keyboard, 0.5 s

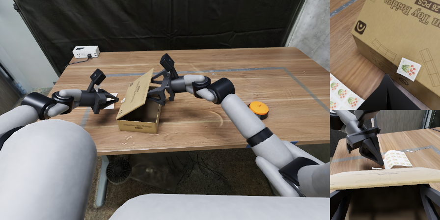R -57 373 467, -95 26 16, 17 2 99, 89. L -195 437 473, 72 50 48, 56 -2 -83, 0. Base. Camera 507, 0 72 69, 100 0 0

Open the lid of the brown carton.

R> a55 r39 w5 i1 e11 L> a31 r65 w5 k1 e2 j1
